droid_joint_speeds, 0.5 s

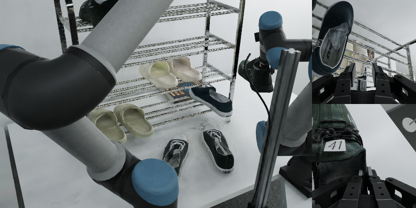R joints -202 -123 139 -134 -108 2, 340 -377 274, 30 -47 -83, -53 -81 26, 5. L joints -244 -122 92 -102 -64 -72, 366 107 651, 66 -35 -66, 10 -83 55, 27. Camera -544 555 787, 79 -37 -49, -42 -91 0

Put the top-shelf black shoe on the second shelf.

[0.00, 0.00, 0.00, 0.00, 0.00, 0.00, 1.00, 0.03, 0.01, -0.01, 0.02, -0.02, 0.05, 0.67]
